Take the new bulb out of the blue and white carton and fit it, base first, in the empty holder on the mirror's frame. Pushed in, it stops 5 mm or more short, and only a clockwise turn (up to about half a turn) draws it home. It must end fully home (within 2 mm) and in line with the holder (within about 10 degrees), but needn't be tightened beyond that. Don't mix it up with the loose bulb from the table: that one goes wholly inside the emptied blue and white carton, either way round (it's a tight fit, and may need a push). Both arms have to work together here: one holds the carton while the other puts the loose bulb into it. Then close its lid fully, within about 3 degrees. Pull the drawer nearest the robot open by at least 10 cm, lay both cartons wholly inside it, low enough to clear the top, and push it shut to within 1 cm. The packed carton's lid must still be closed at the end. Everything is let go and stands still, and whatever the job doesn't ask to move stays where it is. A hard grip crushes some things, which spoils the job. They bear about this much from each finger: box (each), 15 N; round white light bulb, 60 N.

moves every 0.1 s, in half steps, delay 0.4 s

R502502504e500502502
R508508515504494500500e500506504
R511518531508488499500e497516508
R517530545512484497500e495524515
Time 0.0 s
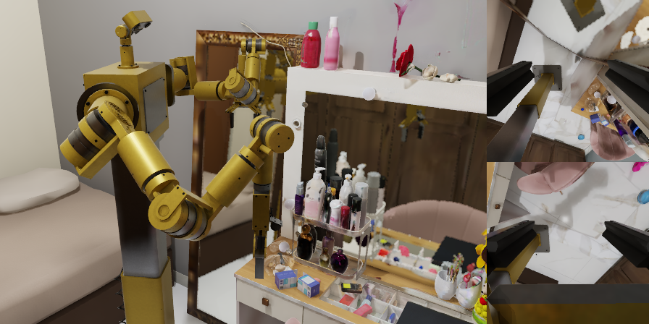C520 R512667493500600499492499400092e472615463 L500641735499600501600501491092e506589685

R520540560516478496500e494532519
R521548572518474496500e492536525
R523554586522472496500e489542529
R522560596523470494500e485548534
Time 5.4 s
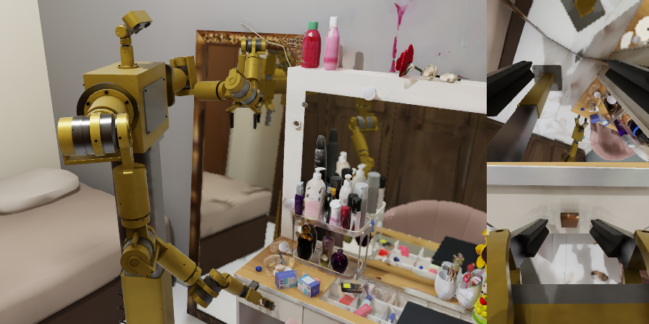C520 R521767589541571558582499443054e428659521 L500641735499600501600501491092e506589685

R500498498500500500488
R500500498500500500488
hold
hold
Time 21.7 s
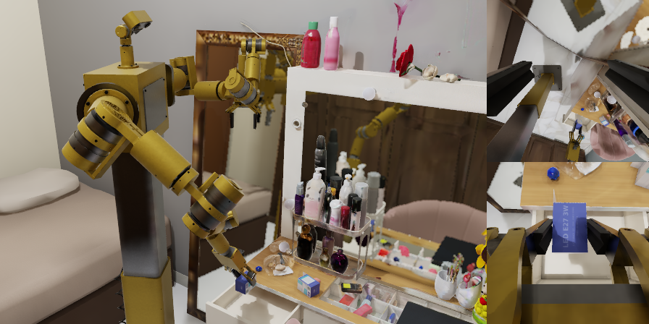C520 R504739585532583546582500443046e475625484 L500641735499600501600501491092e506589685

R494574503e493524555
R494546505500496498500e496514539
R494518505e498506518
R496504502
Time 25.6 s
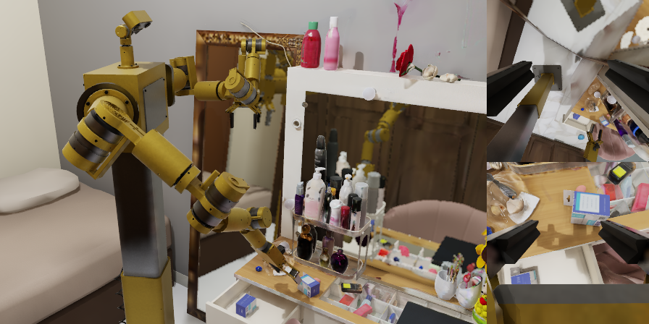C520 R547733583548579537563498423085e477625491 L500641735499600501600501491092e506589685

hold
hold
R504512504
R509522505
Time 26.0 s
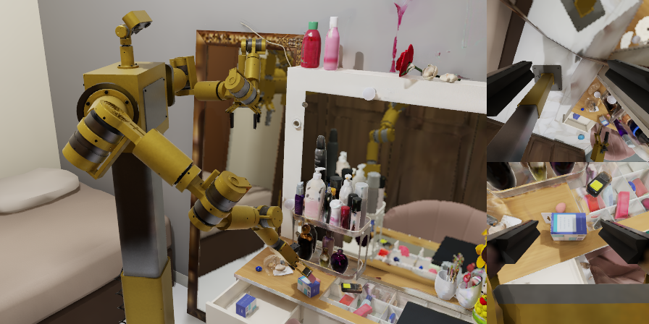C520 R556730581551578535557499418085e478625494 L500641735499600501600501491092e506589685

R507524505
R505522508
R505520508
R505520506
R505516506
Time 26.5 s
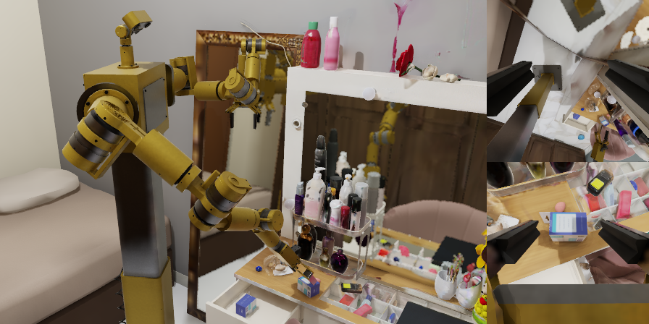C520 R557733581551578535557499418085e478626496 L500641735499600501600501491092e506589685

R504514504
R504512504
R502512504
R502512504
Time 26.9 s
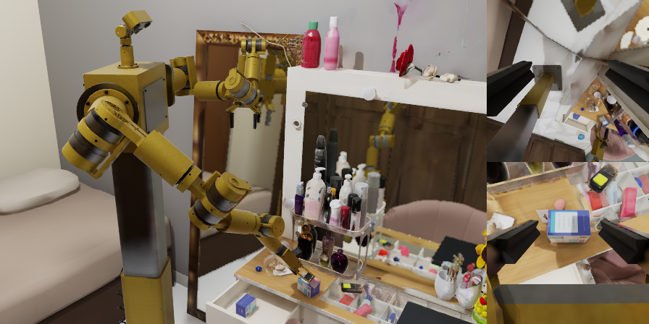C520 R558737583551578535557499418085e477627500 L500641735499600501600501491092e506589685

R502510504
R502510504
R502508504
R502508504
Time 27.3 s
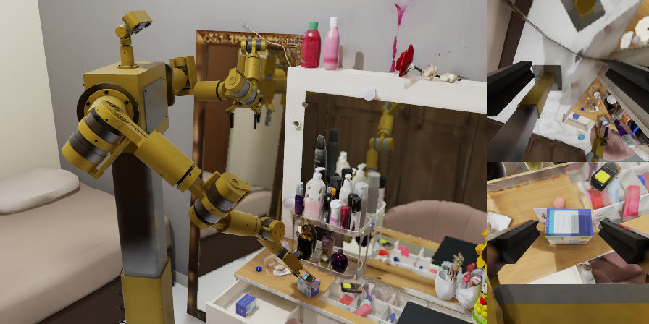C520 R559739583551578535557499418085e477628503 L500641735499600501600501491092e506589685

R502508502
R500506502
R500506502
R500504502
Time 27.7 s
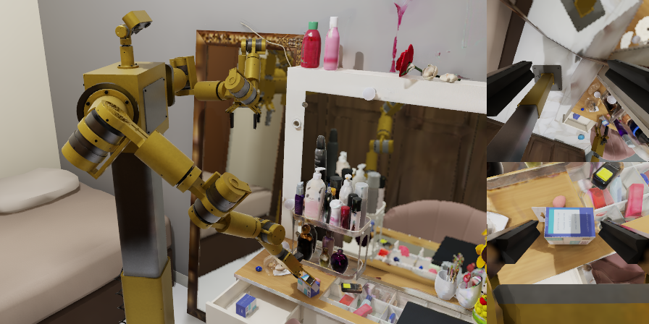C520 R560741584551578535557499418085e476629505 L500641735499600501600501491092e506589685

R500504502
R502504502
R502506502
R502506500
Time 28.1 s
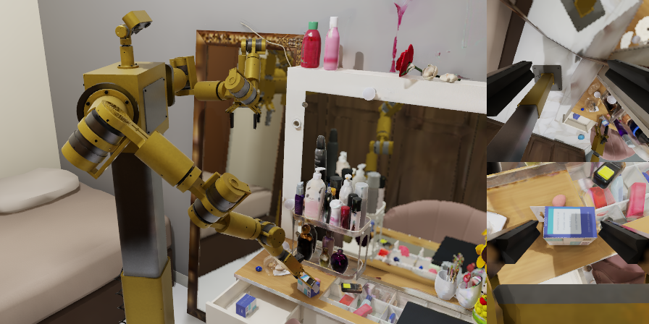C520 R560742584551578535557499418085e476630507 L500641735499600501600501491092e506589685

R500504502
R500504502
R502504502
R502506500
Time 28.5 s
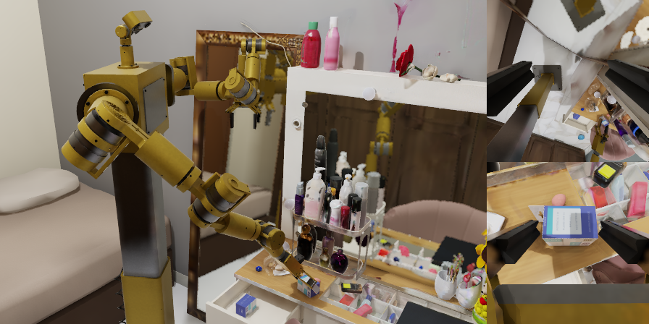C520 R561743584551578535557499418085e475630508 L500641735499600501600501491092e506589685

R500506502
hold
hold
hold
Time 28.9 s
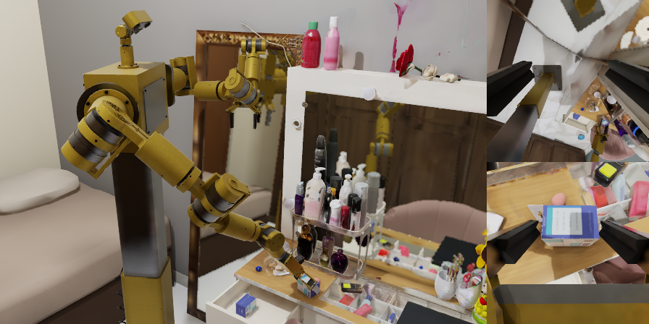C520 R561744585551578535557499418085e475631509 L500641735499600501600501491092e506589685

hold
R500500500500498500495
R500500498500498500495
R500500498500502500494
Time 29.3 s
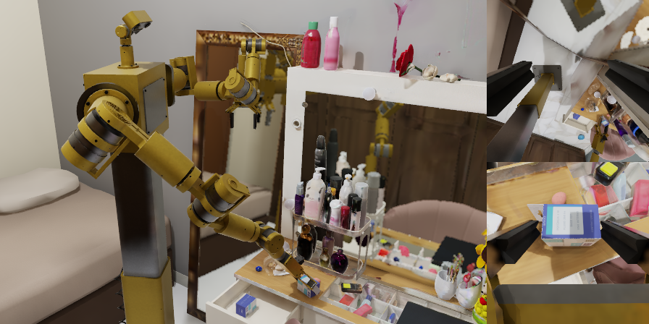C520 R561745585551578535557499418085e475631510 L500641735499600501600501491092e506589685

R500500500500500500494
R500498502500498500494
R500500500500500500494
R502500500500500500494
R500500500500500500494
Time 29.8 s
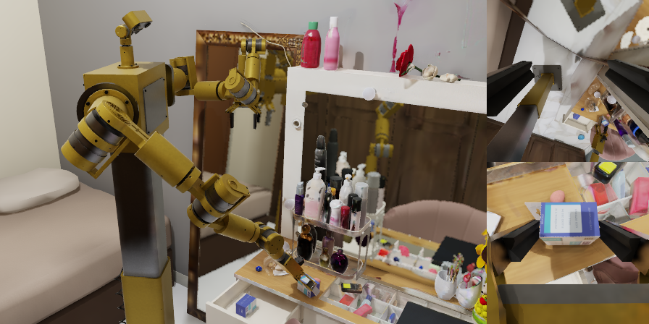C520 R561745584551579535557499418078e475631510 L500641735499600501600501491092e506589685

R500500500500500500495
hold
hold
R500500500500500500507
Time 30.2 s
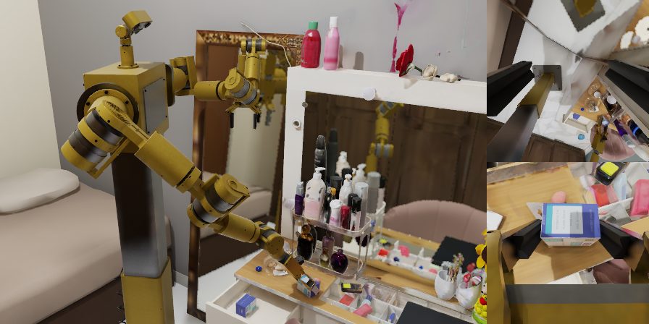C520 R561745585551579535558500418070e475631510 L500641735499600501600501491092e506589685

hold
hold
hold
R492492501500488500500
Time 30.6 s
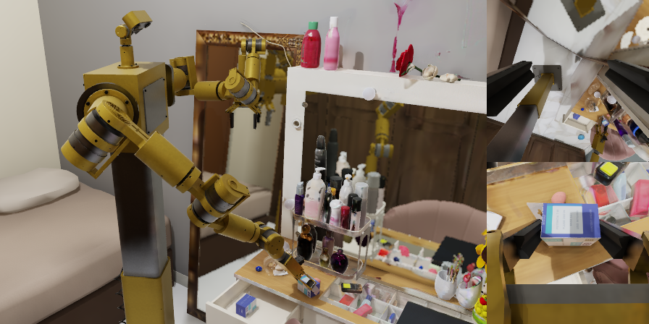C520 R561745585551578535558499418069e475631509 L500641735499600501600501491092e506589685

R482484504500474500500
R487490495500478502500
R491500493502486502500
R494502497502492502500
R492504497500492502500
R494502501500490500500
R494502499500492500500
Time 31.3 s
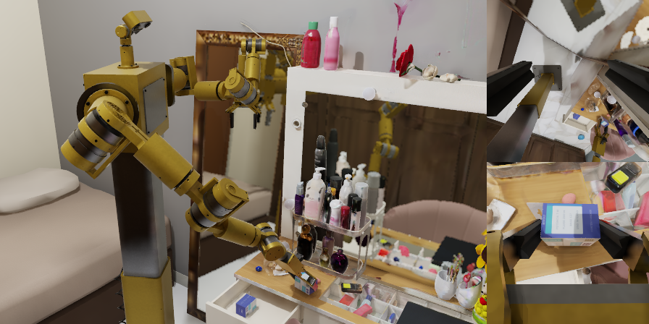C520 R558742586545578543570499429069e474632505 L500641735499600501600501491092e506589685

R494502499500494500500
R496502498500494500500
R496504500500494500500
R496506498500496502500
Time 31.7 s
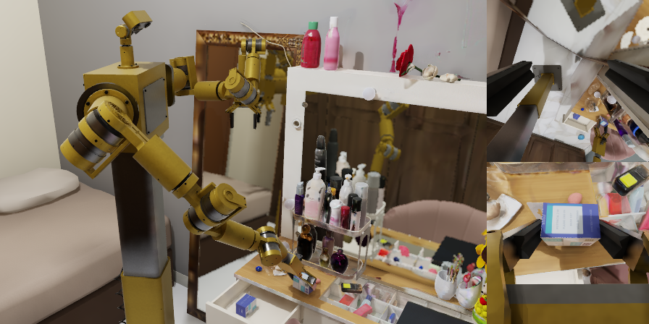C520 R557743586541579546575499434069e473633505 L500641735499600501600501491092e506589685

R496504500502496502500
R498504500502496500500
R496504500500496500500
R496504500
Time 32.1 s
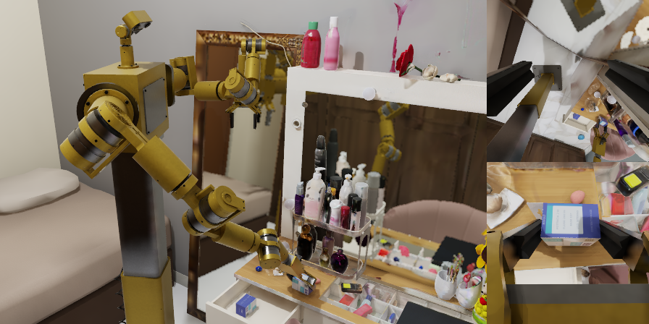C520 R556743586539579548579499438069e472634505 L500641735499600501600501491092e506589685

R498502500500496500500
R496504500500494500500
R496504500500494500500
R496504500
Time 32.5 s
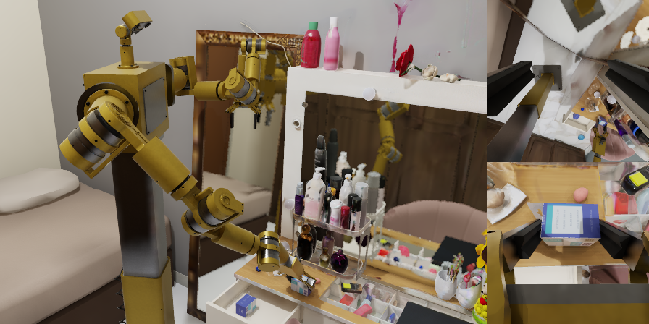C520 R555744586537579549581499441069e471635506 L500641735499600501600501491092e506589685

R498502500500498502500
hold
hold
hold
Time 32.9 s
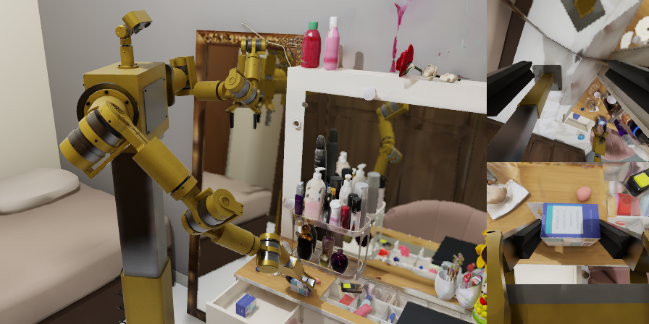C520 R554745586535579551583499444069e471635507 L500641735499600501600501491092e506589685

hold
R500500500500500500521
R500500500500500500521
R500500500500500500516
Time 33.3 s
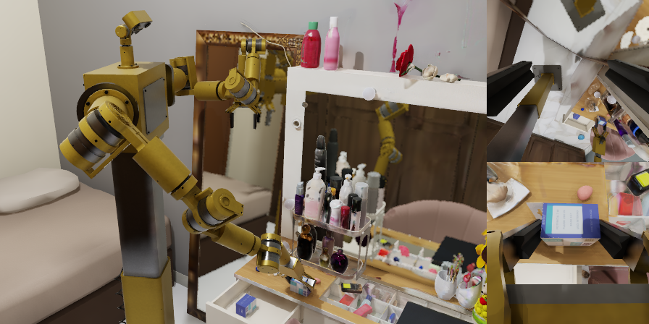C520 R554745586534579551584499445069e471635508 L500641735499600501600501491092e506589685

hold
hold
hold
hold
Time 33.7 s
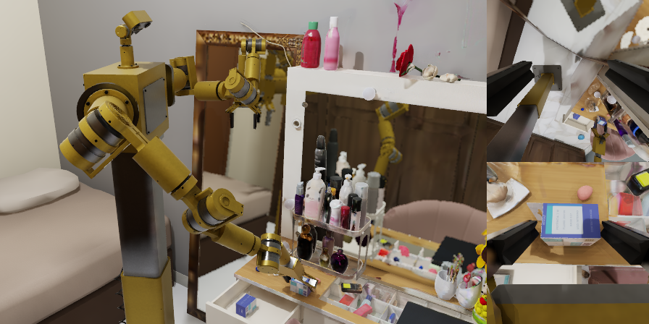C520 R554745586534579551584499445089e471635508 L500641735499600501600501491092e506589685

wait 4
R500490500
R500478500
R502472498
R504470498
R502470496
R502470496
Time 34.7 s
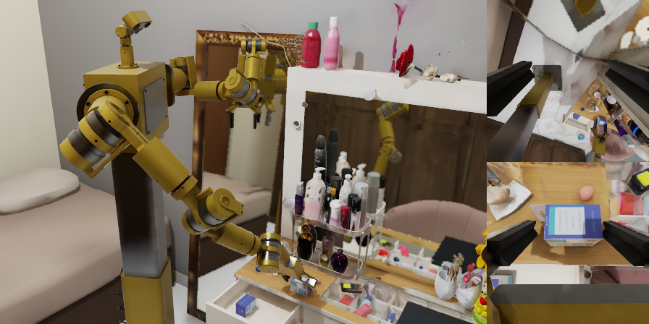C520 R554744587534579551583500444090e472635506 L500641735499600501600501491092e506589685

R502470496
R504478498
R502488498500514500500
R498494500500530500500
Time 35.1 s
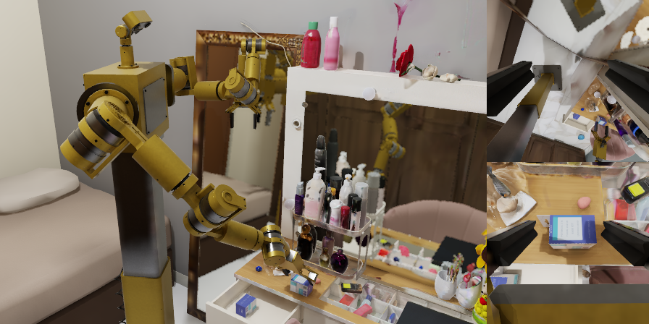C520 R553738587534579551583501444090e473632501 L500641735499600501600501491092e506589685

R492492501498530498500
R494490503496530498500
R496490504496532500500
R493488513498532500500
